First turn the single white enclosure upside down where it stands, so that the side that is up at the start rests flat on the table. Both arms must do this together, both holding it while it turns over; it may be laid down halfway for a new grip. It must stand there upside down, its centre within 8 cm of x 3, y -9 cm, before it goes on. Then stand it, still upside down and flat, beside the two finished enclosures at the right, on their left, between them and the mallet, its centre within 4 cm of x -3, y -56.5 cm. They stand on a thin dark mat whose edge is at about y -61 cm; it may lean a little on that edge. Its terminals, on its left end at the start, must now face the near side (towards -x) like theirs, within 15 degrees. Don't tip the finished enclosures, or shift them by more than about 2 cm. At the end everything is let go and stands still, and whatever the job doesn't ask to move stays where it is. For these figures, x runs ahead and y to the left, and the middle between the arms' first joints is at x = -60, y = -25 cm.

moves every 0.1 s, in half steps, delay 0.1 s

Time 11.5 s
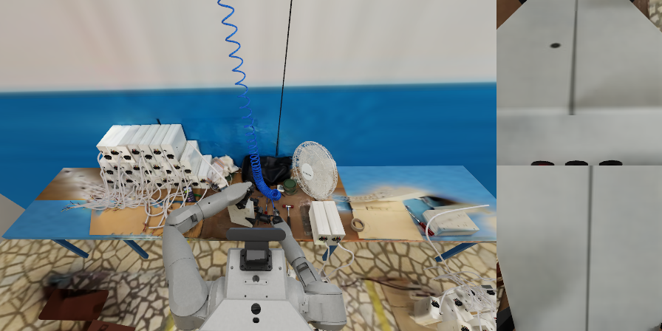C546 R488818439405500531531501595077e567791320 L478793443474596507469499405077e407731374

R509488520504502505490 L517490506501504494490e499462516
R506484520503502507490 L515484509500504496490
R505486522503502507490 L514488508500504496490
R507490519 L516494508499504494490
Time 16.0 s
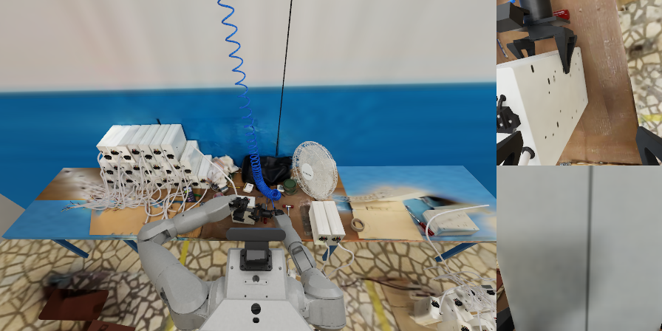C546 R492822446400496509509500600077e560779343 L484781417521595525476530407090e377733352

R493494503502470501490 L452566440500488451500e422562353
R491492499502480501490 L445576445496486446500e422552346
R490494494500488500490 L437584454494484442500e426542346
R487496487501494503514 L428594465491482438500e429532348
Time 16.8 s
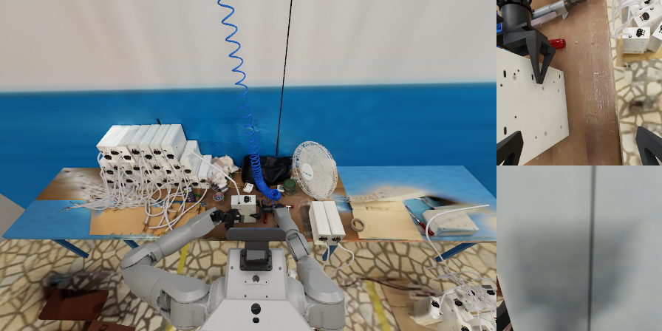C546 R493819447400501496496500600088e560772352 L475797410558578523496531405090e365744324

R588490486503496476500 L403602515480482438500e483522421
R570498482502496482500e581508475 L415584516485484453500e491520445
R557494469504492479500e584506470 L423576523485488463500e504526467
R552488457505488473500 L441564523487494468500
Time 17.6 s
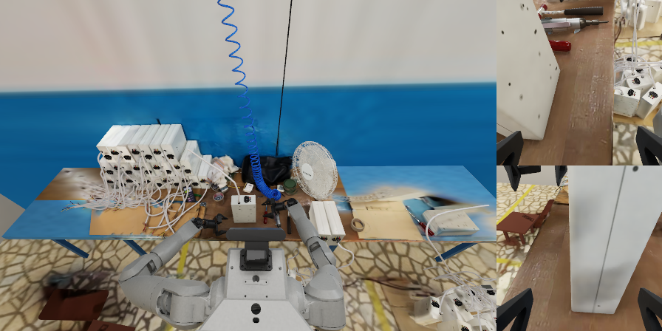C546 R516816439407535493491496600088e589776339 L455819418588544517514510402090e368753316

R494496430503488480500 L480530544495502481500
R484496424501490475500 L489522548494508475500
R478486421502486478500 L487522563495504478500
R474490425504490479500 L500514561497506482500
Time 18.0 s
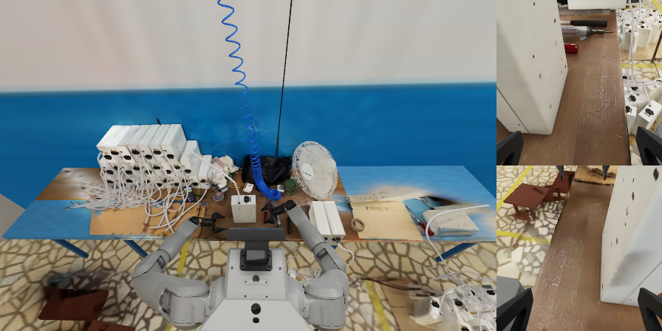C546 R513814427414549490486495599088e598777332 L449825427594532514514503401090e378761324

R469492424503492476500 L504508561499510483500
R463488416503490476500 L508504571499508483500
R451482423504492479500 L514500565498508487500
R445478433506496478500 L520498559499508490500
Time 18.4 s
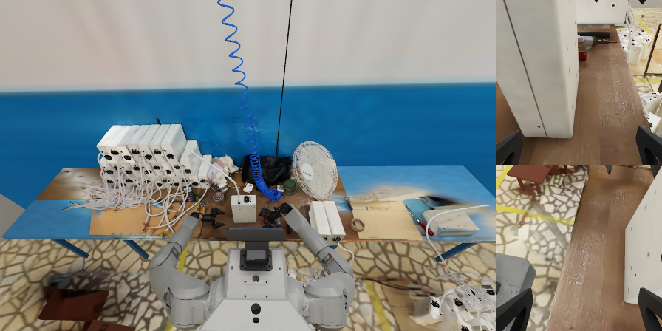C546 R508812416424564491484495599088e604776327 L449828437597522507507500400090e393766336

R440476434508496479500 L518494554500508493500
R460482451505494489500 L515492540500504496500
R455482463503494488500 L511490521
R446486469505498480500 L503492507
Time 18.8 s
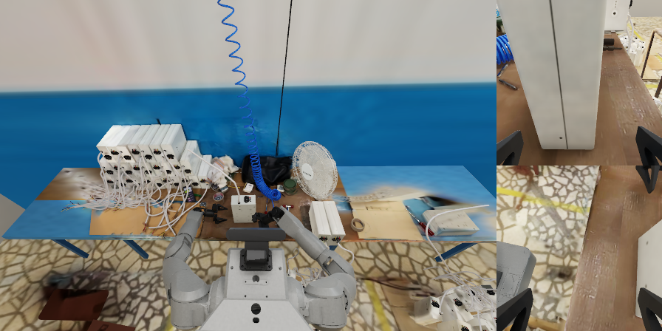C546 R500810408433574495484492598088e604776328 L453826444598518503503500400090e404766347

R426474464509496477500 L494500499
R405462467509492482500 L492500497
R408468481505492480500 L494498499
R414468491505492480500 L494500499
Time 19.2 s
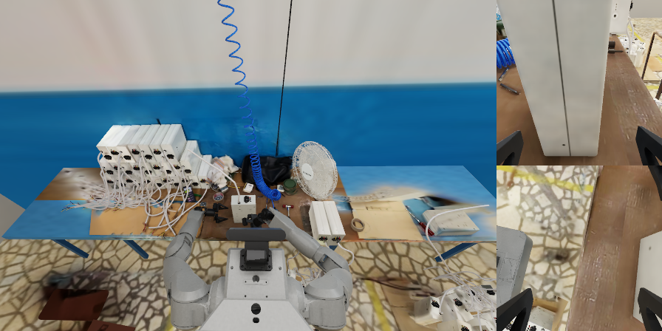C546 R487807404447585500482488598088e598775334 L453827444598518503503500400090e404766347

R443474493503492488500 L496500500
R444480499498492487500
R441488501497494479500e431486554
R422488504500492474500e412480566
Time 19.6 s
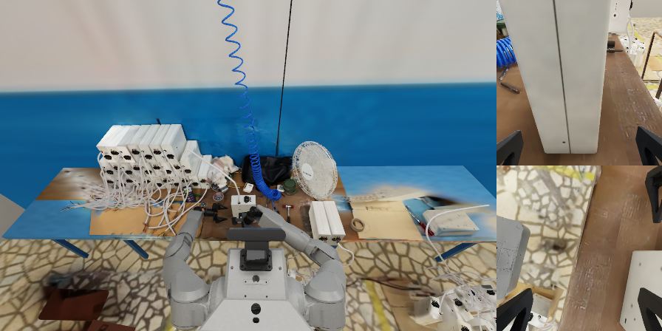C546 R476806407462592502478489597088e586772346 L452827444598518503503500400090e404766347

R430476495499492490500
R434476497496492488500
R445488513496494476500
R441490523498494473500
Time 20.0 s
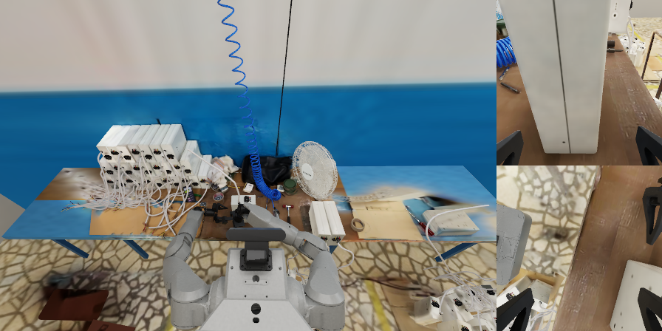C546 R467805409472596500475492596088e574767355 L452827444598518503503500400090e404766347

R424464528499494476500
R429462531499498471500
R447474528499500476500 Le494492506
R456470534499502476500 Le494490506
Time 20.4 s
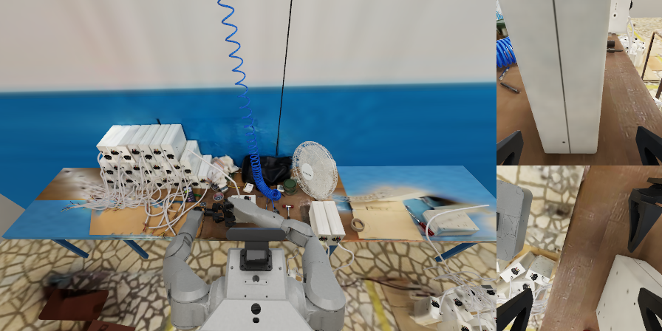C546 R455799416490599502473495596088e558755368 L452827444598517503503500400090e404765347

R465470542498504468500
R477480533500504474500 L497496505
R479462534501506479500e441420539 L500496504
R492460540497510475500e438408539
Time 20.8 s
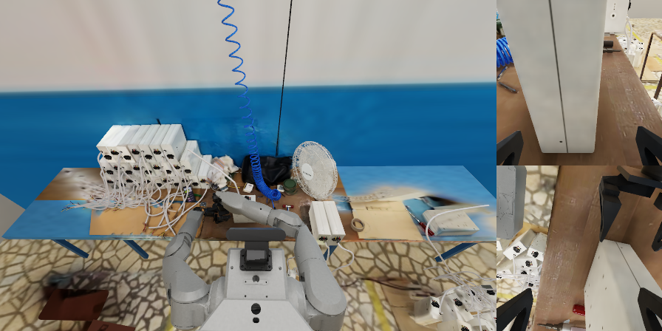C546 R451794424505600503476498597088e545742376 L452827444598518503503500400090e403765347

R506476539498510473500e448418531
R511458551503512476500e451420526
R514454546502512478500
R511462535501510479500
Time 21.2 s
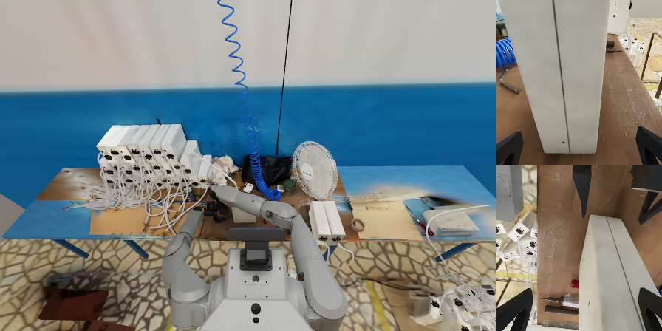C546 R455789435524597504485500599088e537728380 L452827444598518503503500400090e403765347

R514472527498510485500
R517482515497508486500
R514482511497506489500
R509482508498504492500
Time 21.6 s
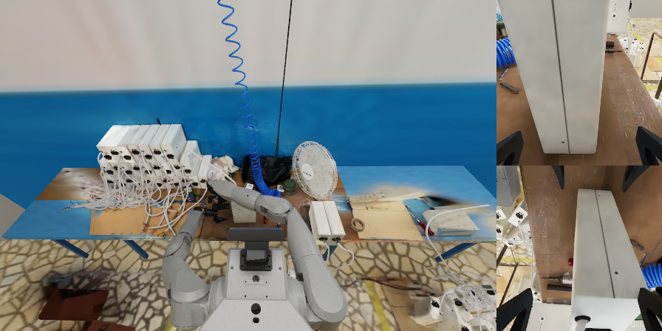C546 R460786441534594504491499600088e532719382 L452827444598518503503500400090e403765347

R505486503496504495500
R503492499496504495500
R504496498496504495500 Le494492506
R503496495496502495500 Le494490506
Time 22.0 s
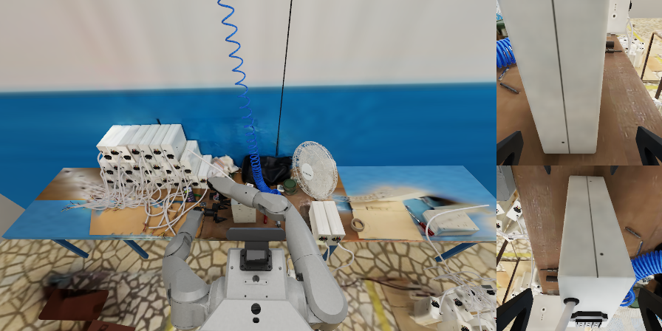C546 R462783445537593504494498600088e530714383 L452827444598518503503500400090e403764347

R501496494495502497500
R502492497495502497500 L498498503
R501496494
R497500489 L502504497
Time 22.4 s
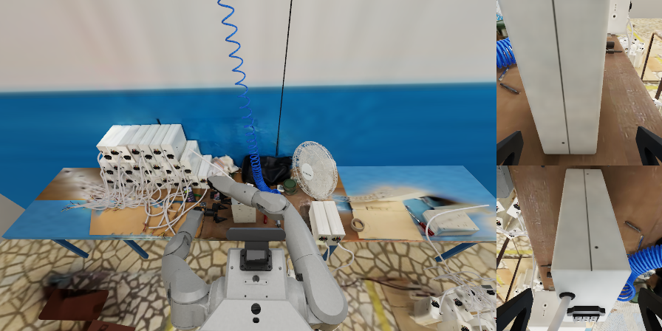C546 R463782446539592504496497600088e529713383 L452826444598518503503500400090e402764348

R494504482
R494504482
R494504482
R495504485
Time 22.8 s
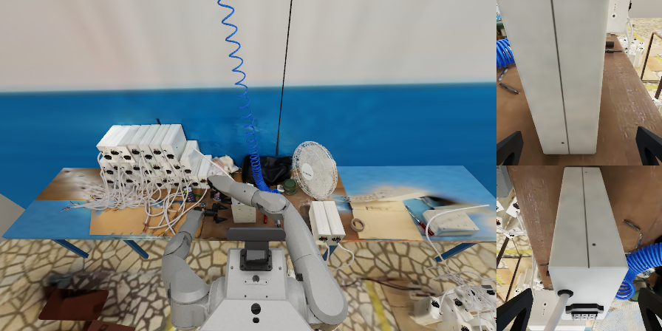C546 R463782446539592503497498600088e529712383 L452827444598518503503500400090e402764348

R495504490
R495502492
R499502494
hold
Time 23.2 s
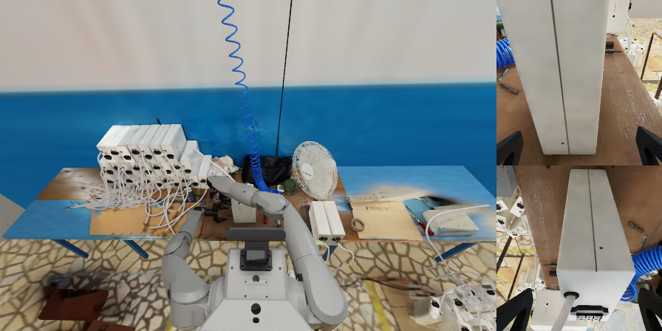C546 R462782445539592502496500600088e528712383 L452827444598518503503500400090e402764348

hold
R505502503 L504500505
R507504507 L509500508499500497500
R506506509 L514500511
R504508509 L526500511
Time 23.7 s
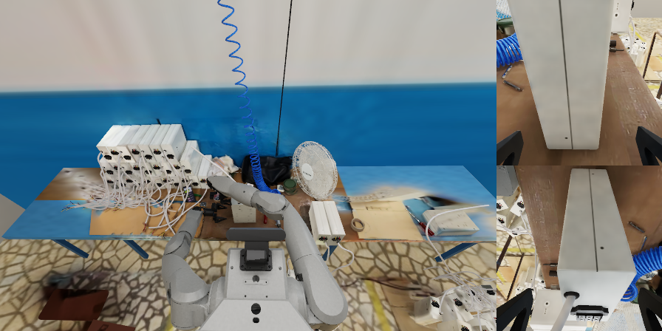C546 R463782445539592501496500600088e528713383 L450827445598518504504499400090e404763349

R504510509 L531498510500502496500
R503512507 L531498510
R504510505e499524494 L530500509
R504510505e501524494 L526502507499502497500
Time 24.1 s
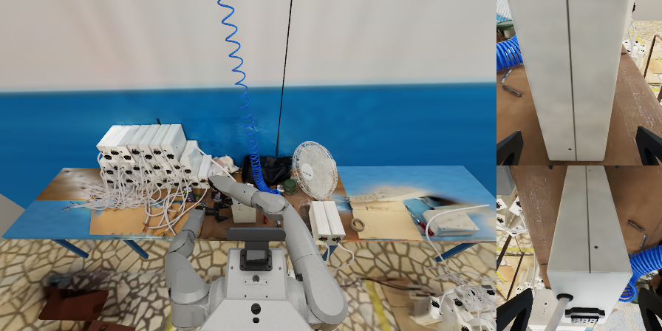C546 R464784447539592502496499600088e528714382 L455827447599516503503500400090e408764352

R506516501 L525500506
R511518502 L527500505500502496500
R514520504500504500500 L534500502
R520526505 L541500502500502496500
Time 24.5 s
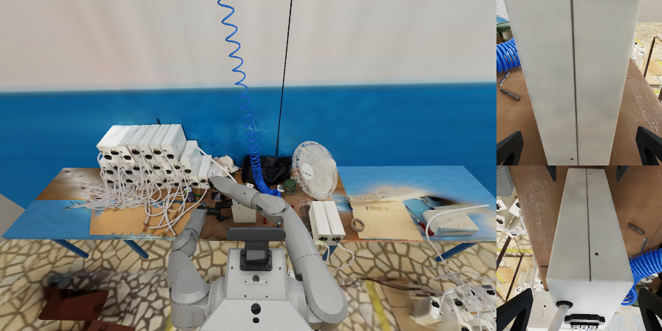C546 R464786447539592501496501600088e528718382 L459828448599515502502499400090e412764353

R523534505 L542502500500502496500
R522534502501502503500 L542504500499502494500
R518526502 L538504500
R515522502e512524496 L531500500500502496500
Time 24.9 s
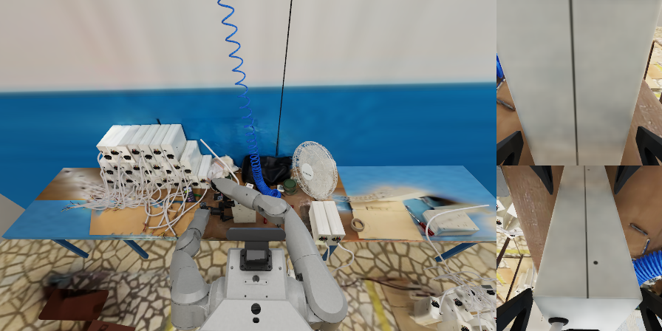C546 R468792447538592501497500600088e530721381 L465828448599512501502499400090e416765354

R510516504e506524494 L523498500
R507520500 L521498501
R509520496 L523500500500500496500
R509514501500502500500 L517502499
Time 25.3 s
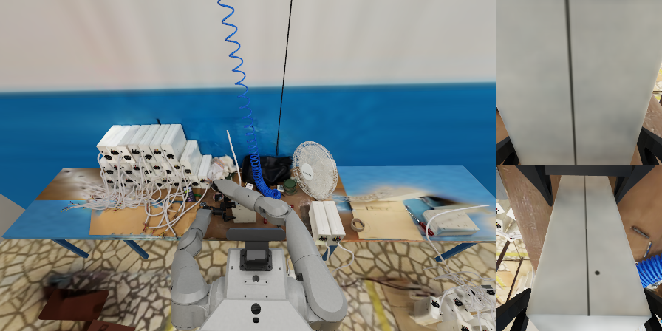C546 R468795447537593501497500600088e531724381 L468828448599511501501500400090e418765355

R510510504 L523500500
R508512503 L523502498
R508510503502502501460 L515502498498502499460
R507506504500502500460 L510500499499502497460
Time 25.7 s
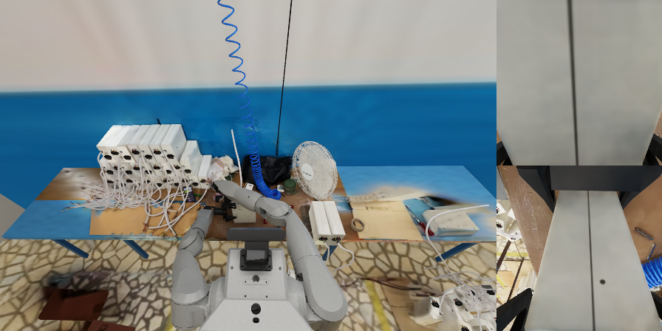C546 R469797448537593502497499600078e532725381 L470828448600510501501500400077e420766355

R507502500498502499460 L512500500501502498460
R506502499500502500460 L511502497500500500460e500500500
R503502499500502500460 L511500497500500500460e496500500
R506502501 L510498499
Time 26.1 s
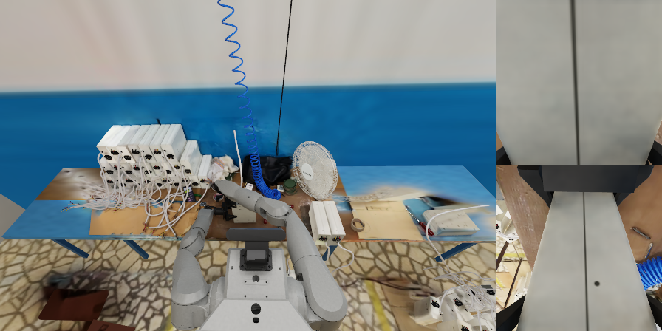C546 R469796448537593502497499600078e532725380 L470828448600510501501500400077e420765356

L504498500
L506500499
L508500498
L506500499
L504498500
L504498500
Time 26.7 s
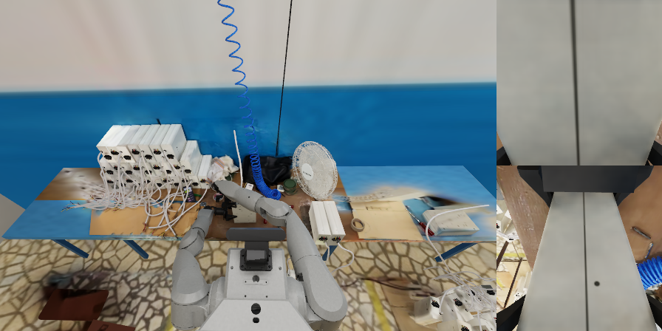C546 R469796448537593502497499600078e532725380 L470828448600510501501500400077e420765356

L504498500
hold
hold
R500482500 L500482500
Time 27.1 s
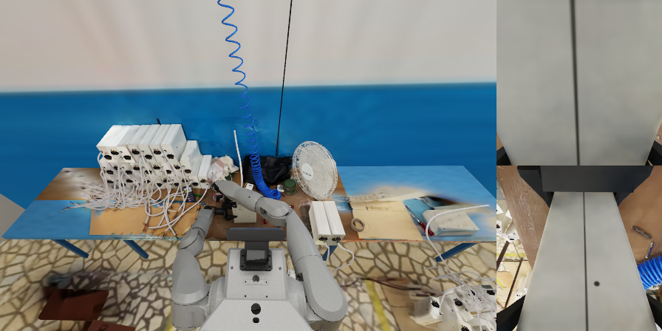C546 R470797448537593502498499600078e533725381 L470828448600510501501500400077e418766355

R498464499 L500464500
R504446512501498510490 L494444510502498508490
R505428526505494522490 L484426530506494518490
R508414540512490531490 L478408547510492525490
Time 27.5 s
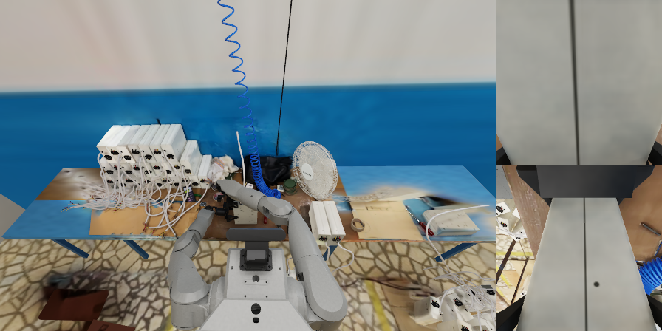C546 R473794447533595498498503600077e540724382 L472826447598519501502497400077e408763351

R513404543514490534490 L475398552514492527490
R518410539515492537490 L480398551515494528490
R522420533515494540490e604494503 L480406547516496531490
R524440522517496541490e606512493 L482422536517498534490
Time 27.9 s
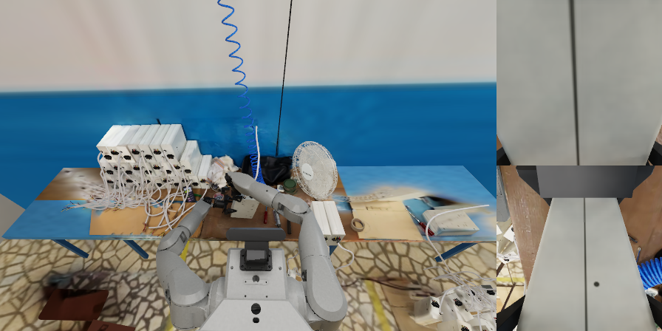C546 R478782452509599505495496600077e558726383 L469813454591541507505504400077e394754351

R527450517518496539490 L487430529517500534490
R527460510518498539490 L490436524518502535490
R526468504519500542490 L490442520518502535490e471462505
R525476497519502542490 L492448514518504535490e475466503
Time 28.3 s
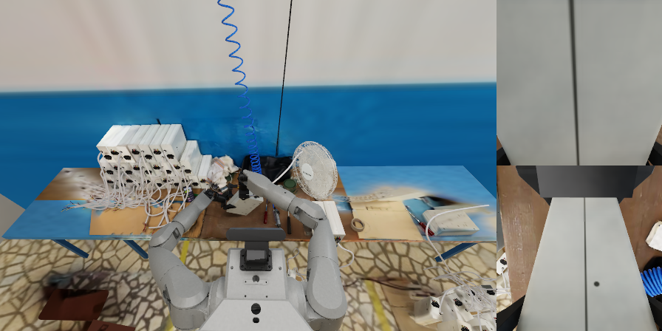C546 R484780452483598512498487599077e577735377 L467806456577564510502513401077e387746352

R526484492517502541490 L495454509518506532490
R526492488517502541490 L498458503517506534490
R525494487519504542490e552594419 L496458502518506535490
R524498484518506547490e545598408 L500458500517508537490
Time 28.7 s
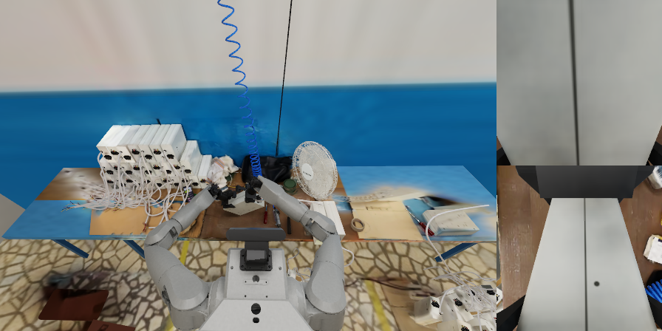C546 R490783448461590518504482598077e589750365 L467805454558580513496518402077e384740354

R522504480518506551490e541600396 L501462498516510536490
R525516475517508555490e539604383 L505470491513512536490
R526524469515510559490e537604372 L508476486512514538490
R524532465513512560490e529600370 L512484481507516537490
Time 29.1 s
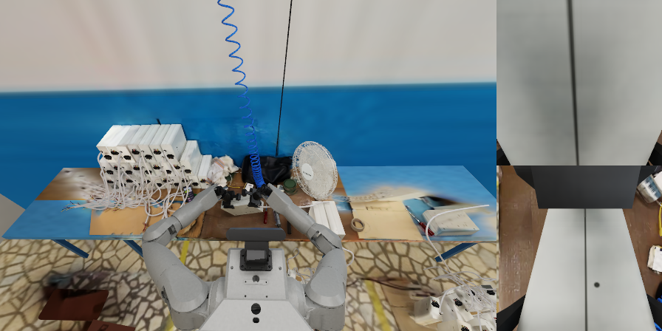C546 R493789444444580522511481597077e594763352 L466804450535592515489520403077e383735356

R520520475512510550490e521580391 L514482492507516523490
R520522475513510551490e515576389 L517484492505516522490
R512508484512508541490e510556415 L515480498504512512490e510496511
R508518479508510545490e501556411 L513486494500512519490e517494518
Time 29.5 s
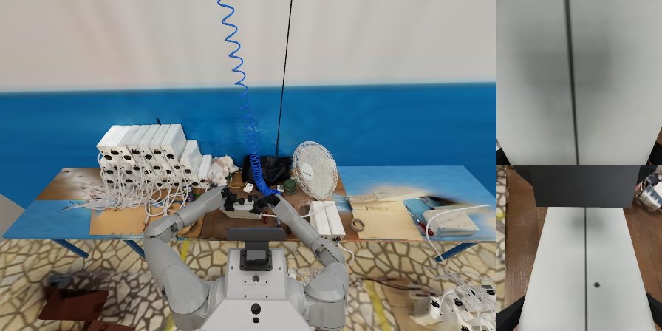C546 R495797438430566526519483597077e597774337 L466807446519597513479517404078e385733359

R505526477505512545490e494554411 L509496489499514525490
R500512486502510534490e490536440 L507492497501510522490
R496512488501510533490e485532448 L504492500497510520490
R493510493498512534490 L502494501495510523490
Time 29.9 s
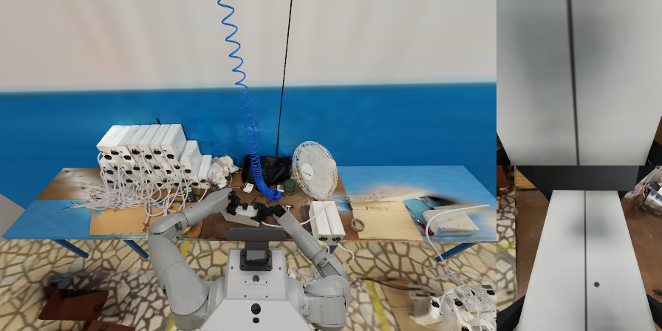C546 R497807431419552528527491596077e596782322 L467812441505600507472508404078e390732363

R491512495496514533490 L499494506494512525490
R493512496495512527490 L503498507495510520490
R493494507500508519490 L502488513498506511490
R492484516504506512490 L501484522502504504490
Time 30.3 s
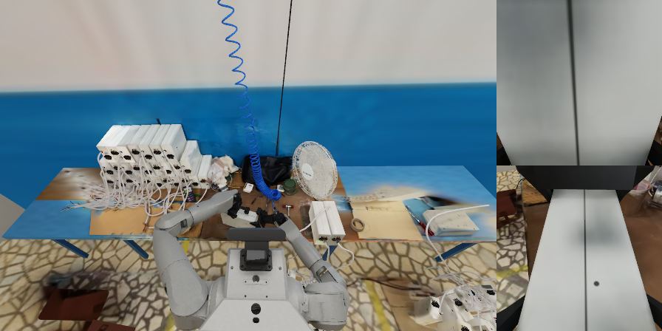C546 R496816426414542529533503594077e594786315 L467817437491600500466497406078e395732366

R494478525507504507490 L502482527506502499490e507514497
R496482526507504507490 L502486527506502499490e508518495
R496486521506504506490 L502494520
R494488517506502506490 L500496519
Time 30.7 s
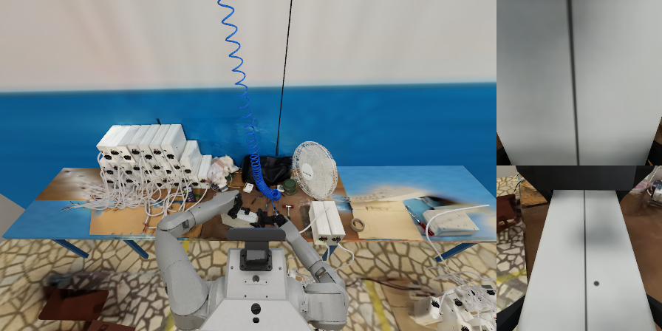C546 R496817427414541530534502594077e593787314 L467818438491600501465497406078e396735366

R492490516507502504490 L499500516
R493494515507502504490 L500504514
R492498514505502503490 L500508512
R491502511 L499508513
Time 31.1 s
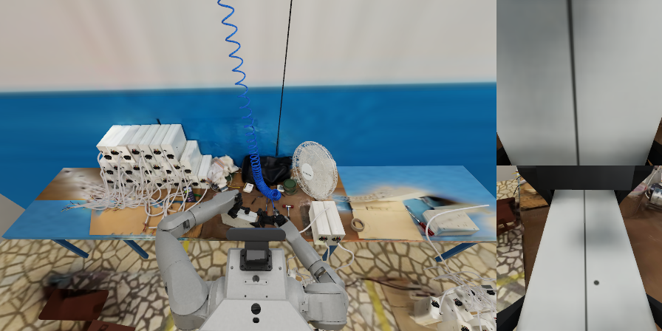C546 R496817428413538531534502594077e592787314 L467818439491600501465498406078e397735366

R494504510 L498510511
R494506510 L499514509
R494506510 L499516509
R493506507 L500514507
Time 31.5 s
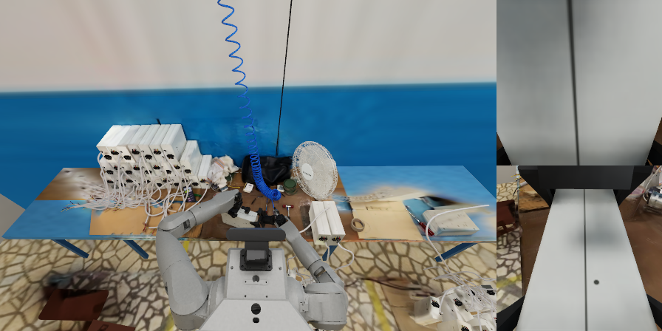C546 R497817429412537531534501594077e591787315 L467818441491600501465498406078e397735366

R493510507 L501516506
R492510505503502499514 L502516504503500499514e504516493
R492508505501502498513 L502514504503502499513
R493508503501502498512 L502514501503502499512
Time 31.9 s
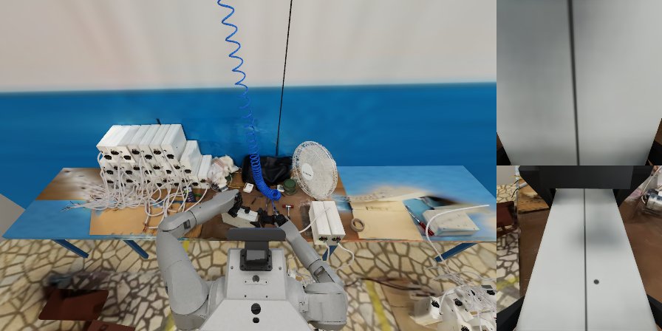C546 R497819430413537532535501594086e591787315 L469819441493600503464500407086e398737366

R491496504 L492506502
R491490506 L484502507
R491488506 L483500508
R492490505 L487500506
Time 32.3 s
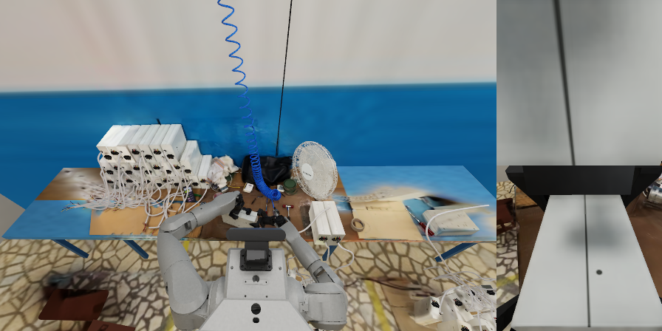C546 R496820429413538532535501594088e591788314 L470821440493600503463500407089e398738366

R495494504 L491500504
R498496503 L493500503
L496500502
L496500502
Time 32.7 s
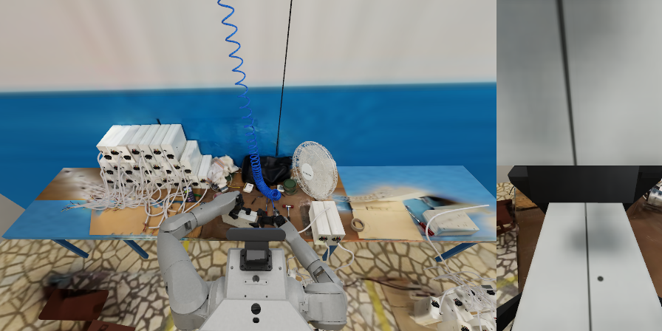C546 R496819430413537532535501594088e590788315 L469821440492600503464500407089e398738366

hold
hold
Re524486515
Re546472528
R507500500e560462537
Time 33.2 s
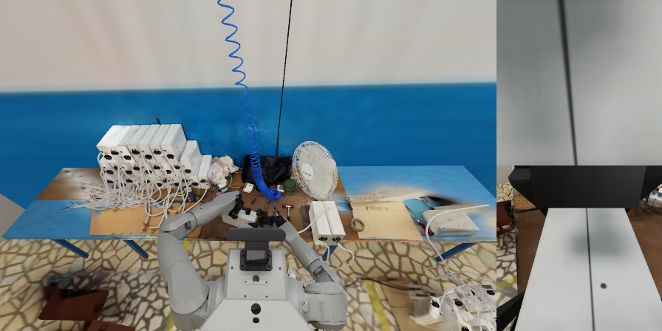C546 R494820429413537533535500594089e593786317 L469821441492600503464500407089e398738366

R516496505e562456541
R509500505e560452544
R501504498e558448547
R506502501e557442552
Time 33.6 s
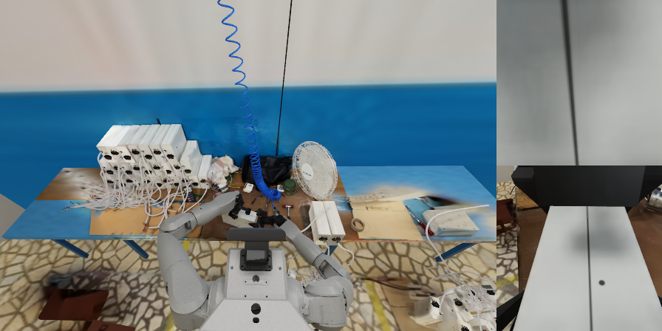C546 R494819429413537532534500594089e602779324 L469821441492600503464500407089e398738366

R510502504e558436555
R516504505e556432558
R513504506e550430559
R510504504e543428560
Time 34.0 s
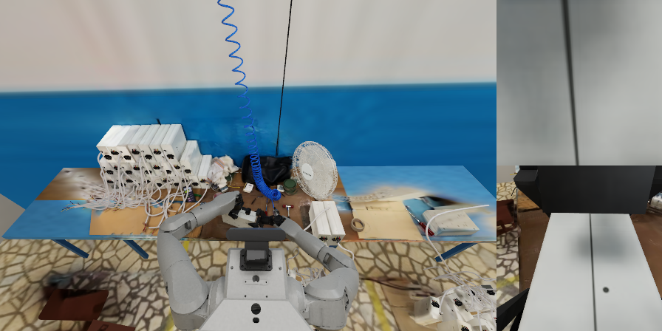C546 R494819429412537531534500594089e609770332 L469821441492600503464500407089e398738366

R511504502e539426559
R512504503e531442545
R514504504
R509508501
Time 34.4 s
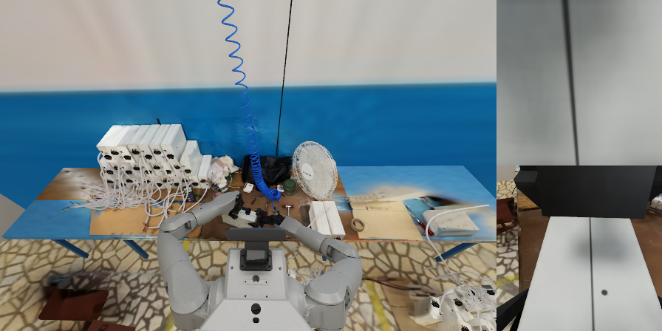C546 R495817432413536533534498594089e613762339 L469821441492600503464500407089e398738366

R503518488
R502514489
R504504498
R502496504
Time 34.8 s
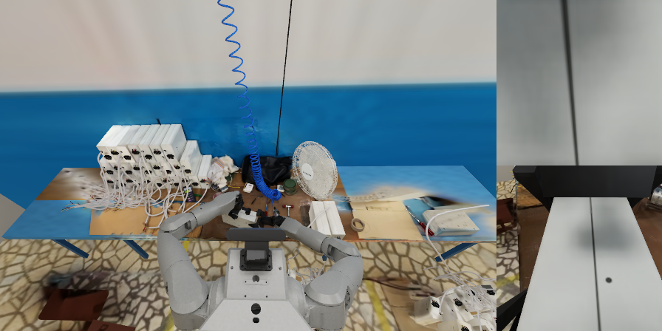C546 R495820429413538532534500594089e614761340 L469821441492600503464500407089e398738366

hold
hold
R499506494
R500504496
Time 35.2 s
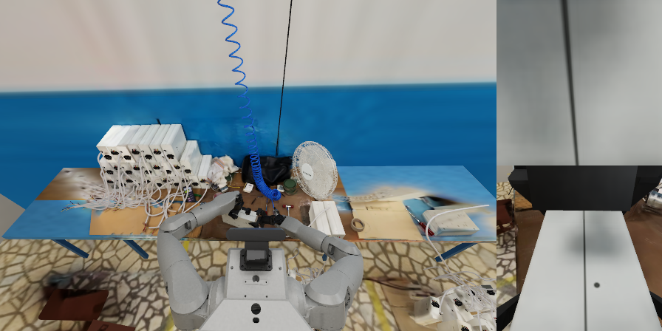C546 R495819430413537532535500594089e615760340 L469821441492600503464500407089e398738366

hold
hold
L494476501
L489450503
L473432509
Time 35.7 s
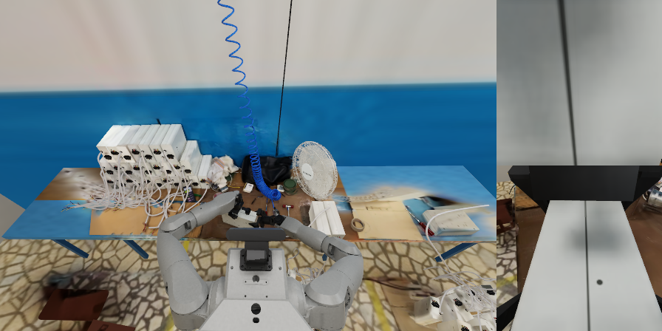C546 R495819430413537532535500594089e615760340 L467818440491600502463499407089e396736366

L466426517502498497500
L468444513
R500498500497500493500 L458456507500500493500
R500496500496500488500 L452458506497500489500
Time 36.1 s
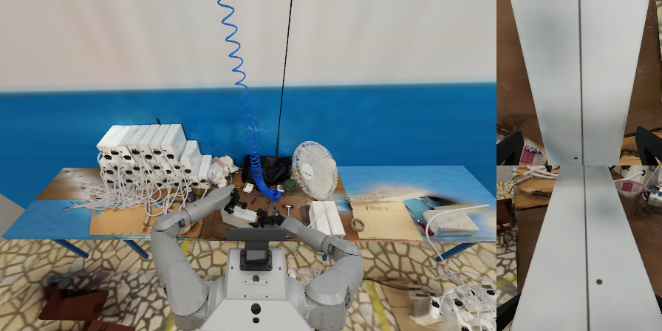C546 R496820430414538532535500594089e615760341 L461805444494600504464502407089e390730364

R498492499495500485500 L443456505498500487500
R495486504496500483500 L431460505500498486500
R492488505494498482500 L428464502499498483500
R491488504493498481500 L427470497500498481500
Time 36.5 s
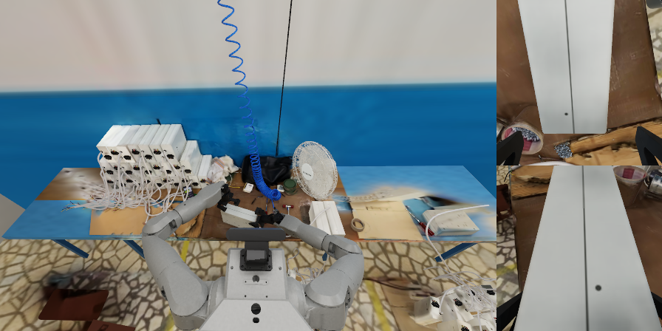C546 R496819430419549531536501593089e615757343 L450797444504600502465504407089e382728359

R492490502496498488500 L452486498500498488500e466502467
R483488504497498486500 L451496488499498490500e468506464
R479494503494498480500 L448500482497502486500
R473496502491498476500 L438494475497502482500
